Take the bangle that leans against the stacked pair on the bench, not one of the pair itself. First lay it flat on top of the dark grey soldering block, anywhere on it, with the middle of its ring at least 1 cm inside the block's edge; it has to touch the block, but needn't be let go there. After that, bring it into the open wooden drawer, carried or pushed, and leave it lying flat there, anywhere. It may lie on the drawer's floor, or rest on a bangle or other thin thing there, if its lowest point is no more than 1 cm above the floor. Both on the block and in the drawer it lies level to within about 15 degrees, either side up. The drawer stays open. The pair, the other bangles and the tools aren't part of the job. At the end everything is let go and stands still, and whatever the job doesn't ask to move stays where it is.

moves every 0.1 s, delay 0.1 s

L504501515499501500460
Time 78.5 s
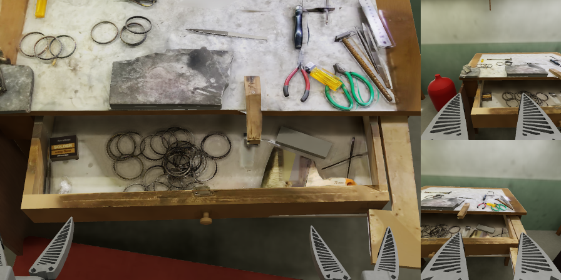C564 R558735322504541591600495498118e534678164 L422732325497537593600502503119e442681164

L507501529498503500460
L510495539500504500478e465553530
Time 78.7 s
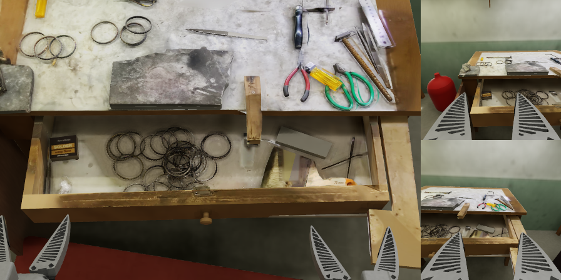C564 R558735322504541591600495498118e534678164 L423734330498540592600502501075e439687168

L507493529e465536522
L508495529500503501500
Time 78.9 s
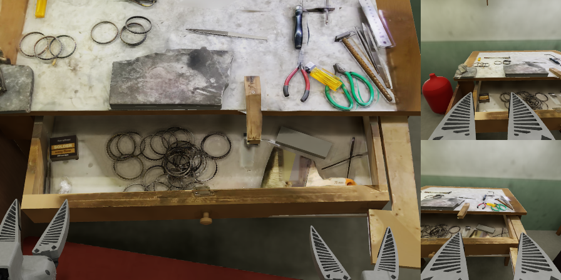C564 R558735322504541591600495498118e534678164 L424733336500540592600502499077e433695173

L508499533499503501500
L509495540499503501500
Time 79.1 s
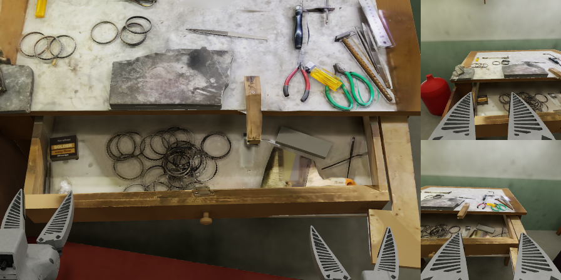C564 R558735322504541591600495498118e534678164 L426734343501541591600502497077e428705182

L508496528
L508499528500503500500e485526537
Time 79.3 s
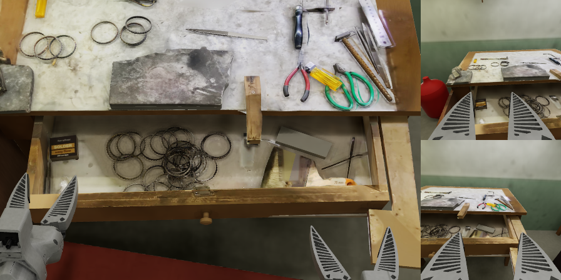C564 R558735322504541591600495498118e534678164 L427733348502541591600503496077e426710187

L508504532499503501500e484527544
L508503538499502501500
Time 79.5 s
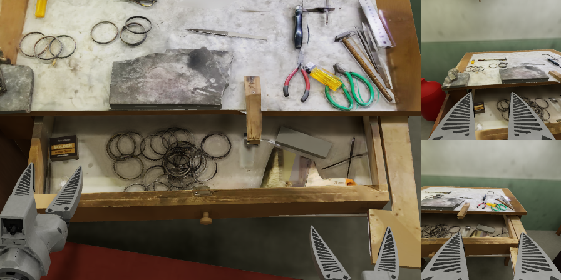C564 R558735322504541591600495498118e534678164 L429734353504542590600503494077e424715195

L506500528
L505501528499502501500
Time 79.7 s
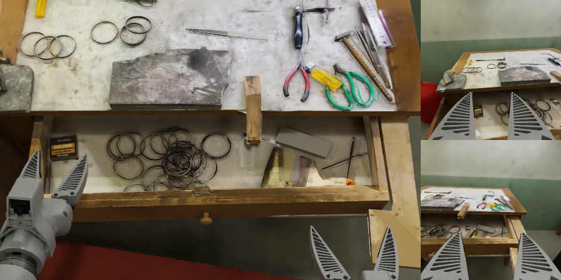C564 R558735322504541591600495498118e534678164 L430734360505542590600503493077e422719203

L506505532497504501500
L509504538497505501500
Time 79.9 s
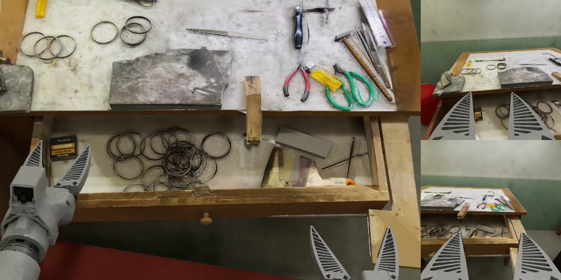C564 R558735322504541591600495498118e534678164 L432736367508545589599503490077e419723215

L506501527499503500500
L508502527499503500500
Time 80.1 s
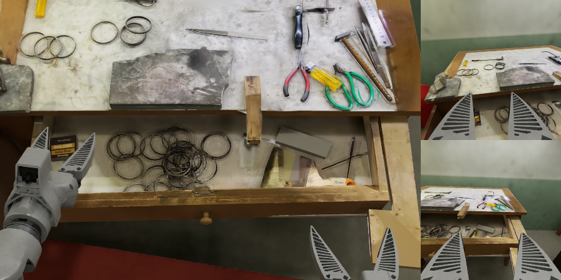C564 R558735322504541591600495498118e534678164 L432736371509545589599504489077e418724220

L510506531497505500500
L511505537497506501500
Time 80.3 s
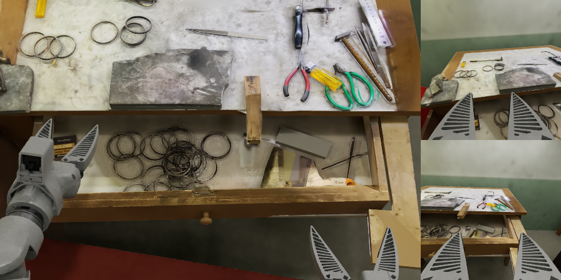C564 R558735322504541591600495498118e534678164 L435738378512548587599503485077e415725230

L506502527499503501500
L508503527499503500500
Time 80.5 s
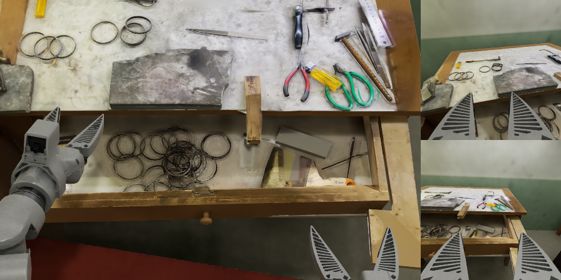C564 R558735322504541591600495498118e534678164 L435738383513548587598504483077e414725235

L509506531497504500500
L510505537497505500500
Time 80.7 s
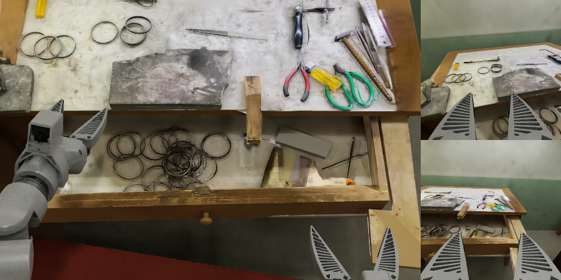C564 R558735322504541591600495498118e534678164 L437740388515550585598503481077e413724242

L507502526498503500500
L507503526499503501500
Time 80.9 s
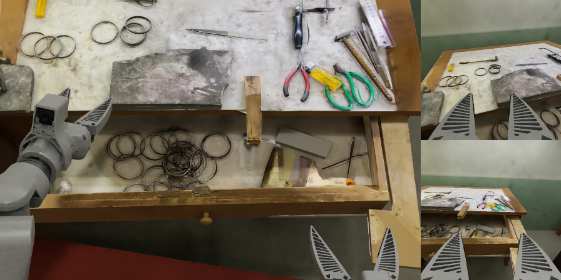C564 R558735322504541591600495498118e534678164 L438740394517551584598503478077e412724249

L509506531498504501500
L510505537498505500500
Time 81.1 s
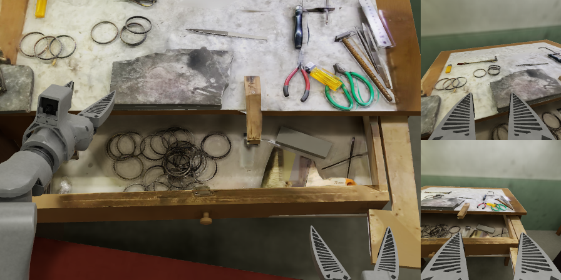C564 R558735322504541591600495498118e534678164 L440742399519553583597503476077e411722255

L507501527499503500500
L506502527499503501500
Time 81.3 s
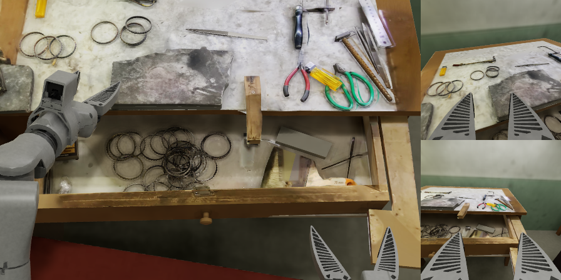C564 R558735322504541591600495498118e534678164 L441743405521554582596503474077e410720261

L509505532498504501500
L509504537498504500500
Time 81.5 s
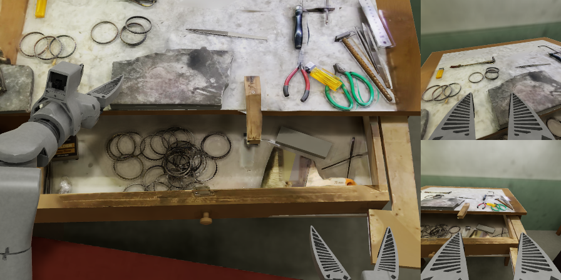C564 R558735322504541591600495498118e534678164 L443745411522555580596503471077e410718266

L506500527499503500500
L506501527498503500500
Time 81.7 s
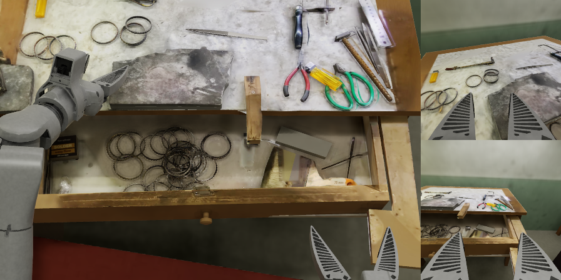C564 R558735322504541591600495498118e534678164 L444745417524556579595503469077e409715272

L509504531498504500500e504483532
L509503535498504500500e505480534
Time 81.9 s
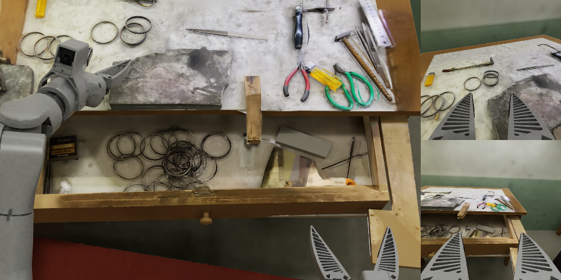C564 R558735322504541591600495498118e534678164 L445747422526558578594502467077e410712278

L508501527499503500500
L505500523499503501500
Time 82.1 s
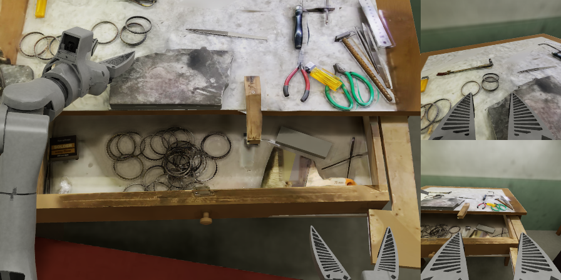C564 R558735322504541591600495498118e534678164 L447747428527558576594502465077e410709283

L506502520499503501500
L504501519
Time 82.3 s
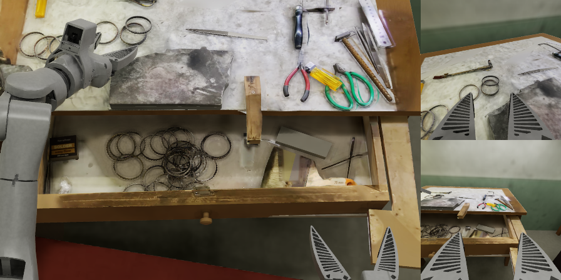C564 R558735322504541591600495498118e534678164 L448748433529560575593502463077e410705288

L503500516499502500500
L504501513
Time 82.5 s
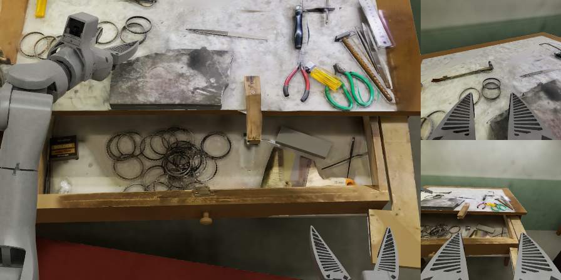C564 R558735322504541591600495498118e534678164 L449749435529560574592502462077e411703290

L503499511
L503500508
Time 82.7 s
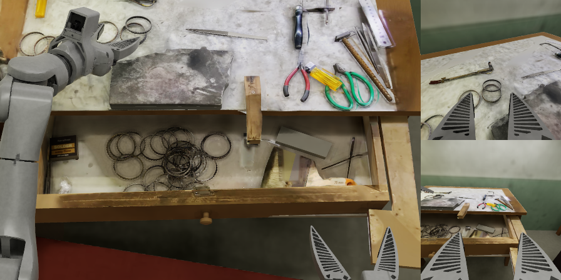C564 R558735322504541591600495498118e534678164 L449749437530560574592502461077e411702292

L504501506
L503501505499501500500
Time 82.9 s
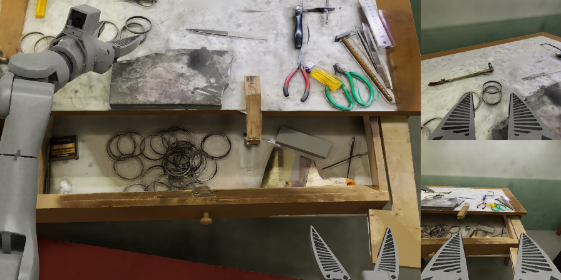C564 R558735322504541591600495498118e534678164 L449749438530560574592502461077e411700294

L503501505
L502500506
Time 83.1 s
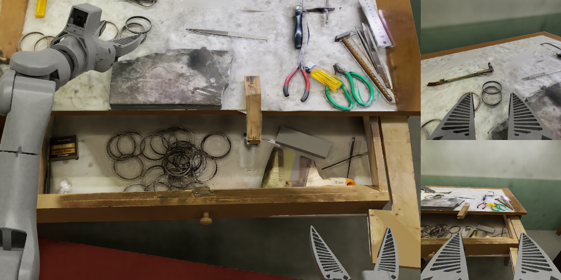C564 R558735322504541591600495498118e534678164 L450749439530561573592502461077e411699295

L503501505
L503500503
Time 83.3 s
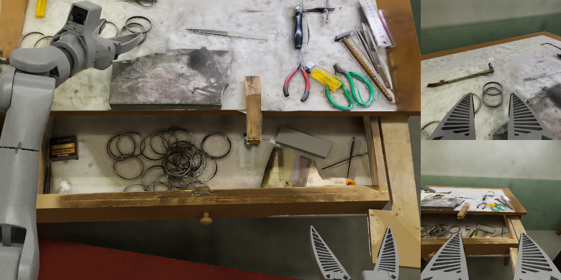C564 R558735322504541591600495498118e534678164 L450749440530561573592502461077e412699296

L502500501
L502500501
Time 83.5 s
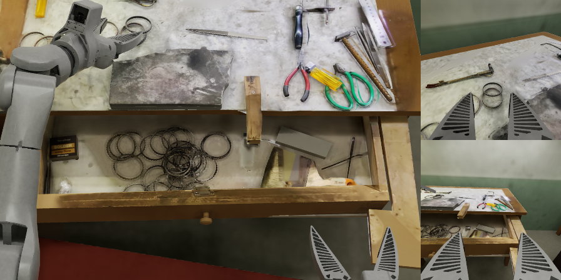C564 R558735322504541591600495498118e534678164 L450749440530561573592502461077e412698296

hold
hold
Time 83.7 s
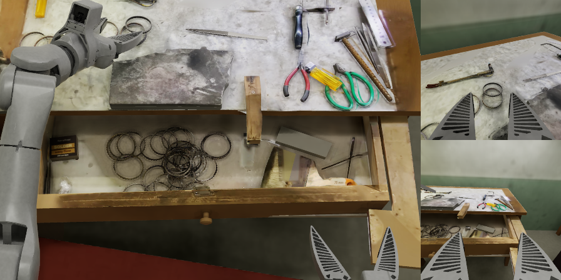C564 R558735322504541591600495498118e534678164 L450749440530561573592502461077e412698296

hold
hold
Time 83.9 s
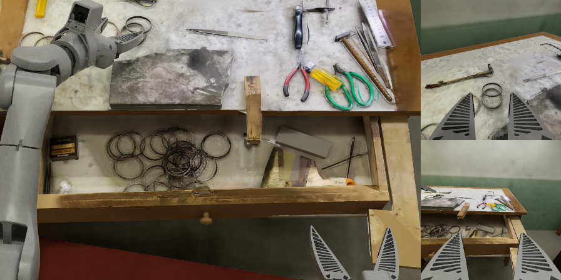C564 R558735322504541591600495498118e534678164 L450749440530561573592502460077e412698297

hold
L505508511
L510517523
L511513520
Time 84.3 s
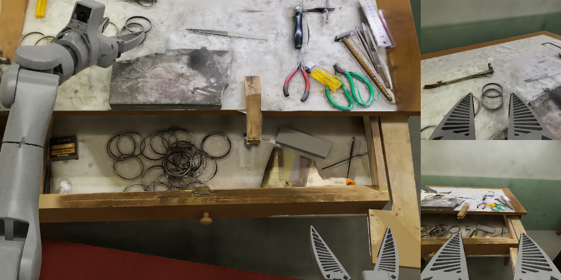C564 R558735322504541591600495498118e534678164 L452753444530561573592502461077e414695299

L511511519
L510517521
